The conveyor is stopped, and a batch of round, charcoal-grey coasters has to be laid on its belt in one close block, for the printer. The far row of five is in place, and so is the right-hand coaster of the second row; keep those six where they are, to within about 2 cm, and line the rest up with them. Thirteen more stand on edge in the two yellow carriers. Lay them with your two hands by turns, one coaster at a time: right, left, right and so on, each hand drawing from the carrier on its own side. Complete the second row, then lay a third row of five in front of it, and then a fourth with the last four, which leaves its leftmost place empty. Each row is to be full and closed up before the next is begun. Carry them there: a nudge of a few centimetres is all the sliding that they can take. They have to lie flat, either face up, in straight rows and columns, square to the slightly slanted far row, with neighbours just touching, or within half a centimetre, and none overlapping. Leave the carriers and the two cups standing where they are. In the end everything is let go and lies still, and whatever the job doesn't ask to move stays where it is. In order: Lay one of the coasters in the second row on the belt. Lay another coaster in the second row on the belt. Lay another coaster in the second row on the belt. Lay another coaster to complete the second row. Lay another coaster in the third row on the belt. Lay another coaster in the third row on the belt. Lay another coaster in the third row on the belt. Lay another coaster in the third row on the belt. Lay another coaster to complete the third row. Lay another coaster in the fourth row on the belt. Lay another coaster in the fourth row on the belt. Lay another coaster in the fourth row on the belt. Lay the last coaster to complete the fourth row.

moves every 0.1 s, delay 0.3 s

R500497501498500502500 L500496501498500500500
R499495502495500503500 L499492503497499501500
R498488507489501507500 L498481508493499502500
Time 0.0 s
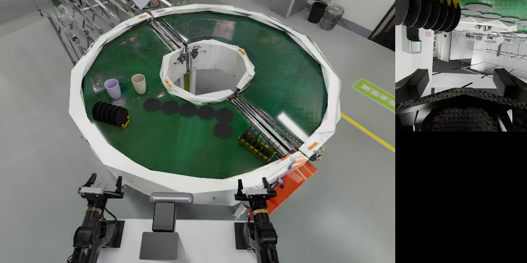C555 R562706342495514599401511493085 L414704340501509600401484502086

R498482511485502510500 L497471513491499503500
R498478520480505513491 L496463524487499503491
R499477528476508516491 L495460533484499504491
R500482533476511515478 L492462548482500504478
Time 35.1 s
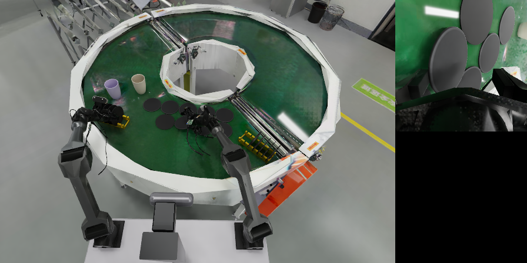C555 R490736437448568552452427548083 L390728437525574563404510527004

R507493495503502499500 L500482498503501502497
R506488495 L501467498506501502497
R505483496 L501454498508501503497
R511472494501501498500 L503456499507499501497
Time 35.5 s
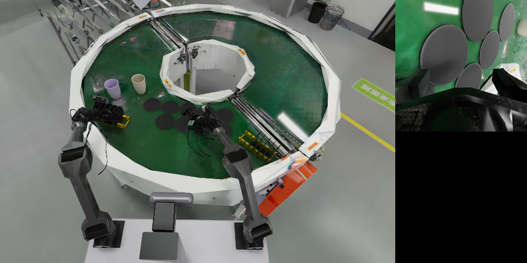C555 R492735436450568554452426548083 L391727437525573563404509527004

R519466490500502495500 L506463500505497498497
R540469481498504487492 L516479505499490487497
R557474474496506481492 L525490511494485477497
R577486466495509474478 L536500515488479466497
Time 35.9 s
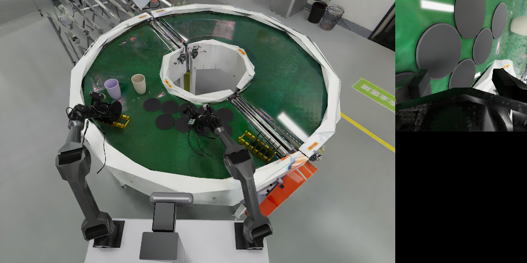C555 R494726434451567556452426547083 L391716437524569568404506528004

R590495461495512470482 L544507518483475459497
R600502456496514466474 L548513517479472456497
R605506453497515464482 L550513516477471455497
R602508453497514464475 L548514513478473460497
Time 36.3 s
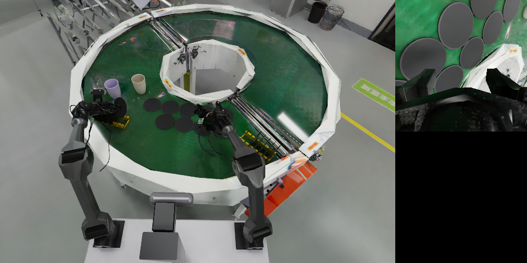C555 R515716424472578557440440553058 L401715441531568567407537505004

R599510454497512464482 L545515511479475464497
R587513460497510467483 L537518508483481472497
R578515466497508469490 L530519506487485478497
R562519476496506474495 L519516505493490486497
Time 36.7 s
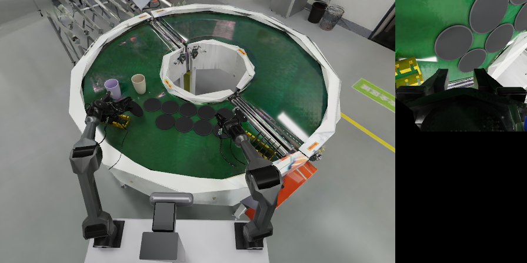C555 R547713408510581557432463564025 L416722446541569560437569464004

R551521483496504478500 L512514505497494492497
R537522492496502483500 L506511503499497496497
R527521499496500487500 L504508502
R518519502496499491500 L502503501
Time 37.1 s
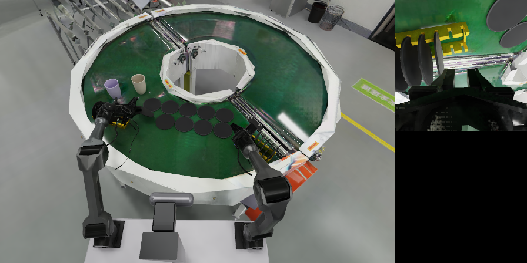C555 R566715399533576556430479569015 L424729447546568558456574448004

R513519502495499492500
R511520500494499492500 L502498500
R511520499493500492500 L502498500
R511519499494500493500 L502497500
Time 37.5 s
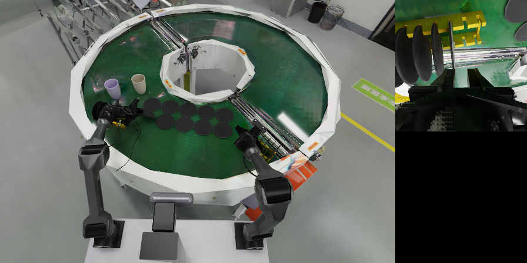C555 R571715400537573558430481569015 L425732447546567558458574447004

R511518499494500493500 L501496500
R510518499494500493500 L500497500
R508514498495499493500 L500497500
R507508498496500495500 L500497500
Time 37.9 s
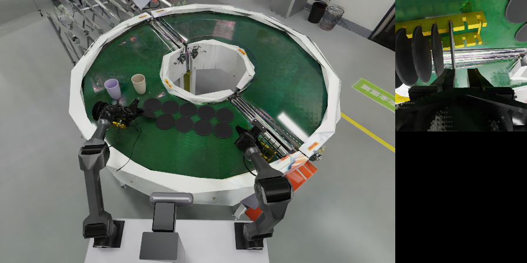C555 R571717400538573557430482569015 L425732447546567558458574447004

R504503498498500497500 L500497501
R502501499 L500497501
R502500499 L500497500
R502500498 L500497500
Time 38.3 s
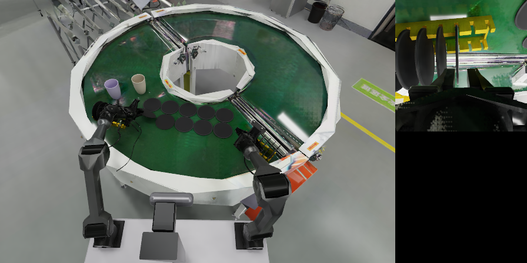C555 R572720400540573555428488569015 L425733447546567558458574447004

R501500498 L500498500
R501500499
hold
hold
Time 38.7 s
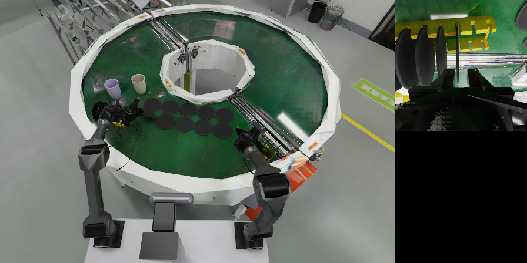C555 R573720400541573555428489569015 L425732447546567558458574447004

hold
R501501501501499500500 L501503503
R502502503502499500500 L501507506
R502503505503498501500 L501507506
R502504507504497501500 L501509505
R500506508503497501500 L500508503
R500507507 L500506502
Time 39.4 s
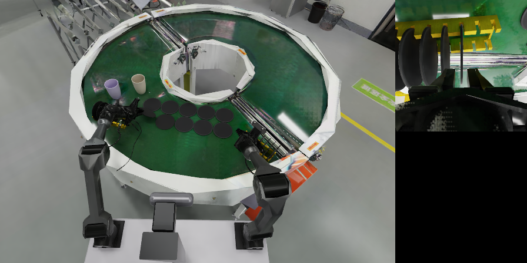C555 R575721399542573554429489569015 L425732448546566559458575448004

R499505506 L499504502
R499504505 L499504502
R498502504 L499506502
R498501504 L499509502
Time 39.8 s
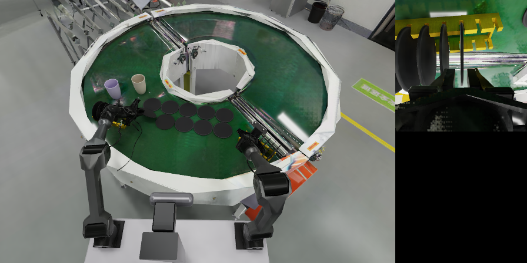C555 R576723401541572556427488568015 L426733449546567558458574448004

R497500503 L499508501
R497500503 L500505501
R497500503 L500504501500500500516
R497500503 L500504500500500500516
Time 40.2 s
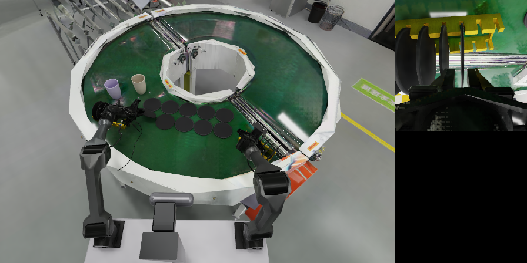C555 R576723401541572556427488568015 L425734449546567558458574448004

R497500502 L500504500500500500511
R498500501 L500505500
L500505499
L500505499
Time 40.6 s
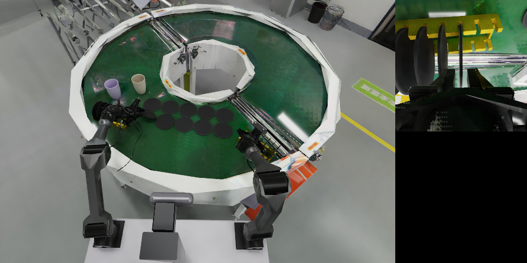C555 R575723402540572557427487567015 L425734449546566559459575448019

L500504499
R501502502 L500503499499500500518
R502504503499501500500 L500502499499500500518
R505508506498502500500 L499501499500499501525
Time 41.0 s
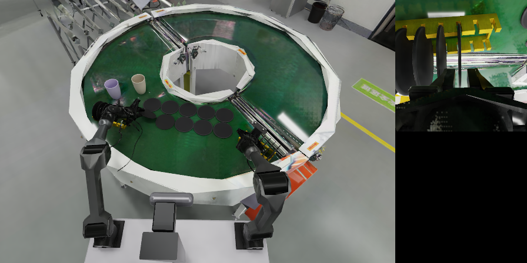C555 R575723402540572557427487567015 L425735449546566559459575448023

R507509508498502500500 L499500498500499501518
R507508508 L498499498500499501525
R506506507499502500500 L498494498501499501518
R504502506 L497491498502499501523
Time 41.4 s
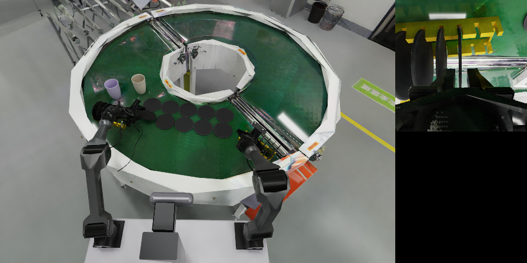C555 R576726403541573555427489568015 L425737449546567558459574447052

R502498504 L497490498503499502515
R501496503501501500484 L496490497504498502507
R501496502501501501484 L495491496504497502500
R501496502 L495490496504497502500
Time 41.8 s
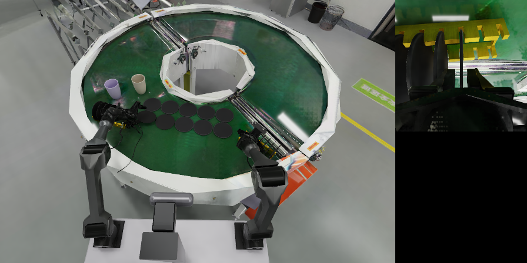C555 R577729405541574554428490569015 L425738448544568558459573446083

R501496502 L495490496503498502500
R503487502503501500500 L495489495503498503500
R504478502506501501496 L494489494504497503500
R507464501510502501496 L494483495503498502500
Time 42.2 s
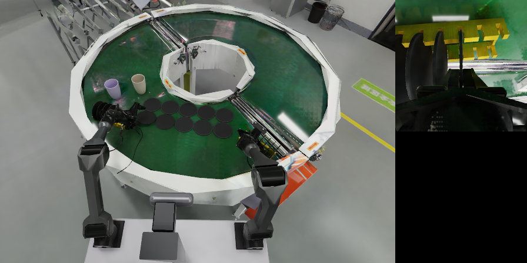C555 R577729405541574554428490569004 L423737446541567561459574446084

R508453499512502501496 L496478497503499501500
R505456499511502502496 L489468495504503505500
R501463499509501503496 L481462492504506509500
R484478503504499507496 L464463488508515519492
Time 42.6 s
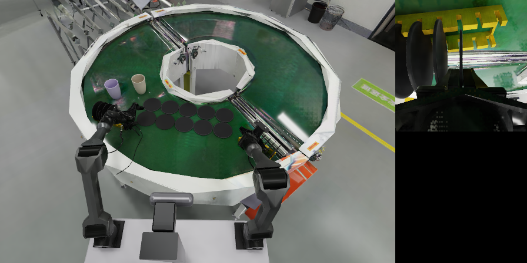C555 R579721405541570558430484569004 L422733444538566564460575447084

R469489507501496511496 L449464486511521528492
R446496511498492516496 L435472484515528537478
R429500514496489521496 L429479481517532542482
R409503517495484525496 L431486479516535543475
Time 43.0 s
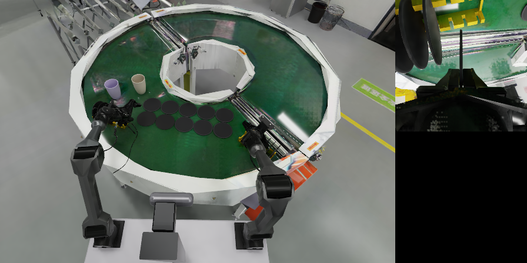C555 R575712407536570562433473569004 L412722441536568564437568463072

R397505517494480528496 L434490478515535542482
R388505515494478530496 L445494482512531537474
R382503513495476531496 L454497485510527532481
R384501509497477531496 L469500492507519522483
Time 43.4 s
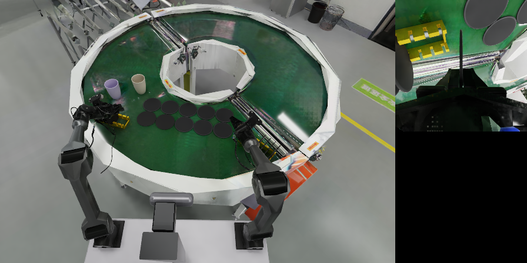C555 R552714411511579560432462562004 L393719435530571563408540498044

R388499507498479531496 L481503497504513515490
R402499505500483528496 L490505502502507508495
R413498503501486526496 L495507504500503504500
R430501502502490522496 L496508503
